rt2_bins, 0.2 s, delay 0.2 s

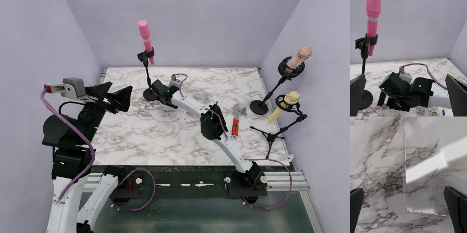R 466 74 37, 68 -13 -72, -37 -91 -18, 87. L 221 223 454, 90 -34 27, -41 -88 24, 87. Camera -119 46 840, 50 -1 -86, -1 -100 1

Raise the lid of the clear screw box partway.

0 128 128 128 127 128 128 0 128 128 128 128 128 128 0
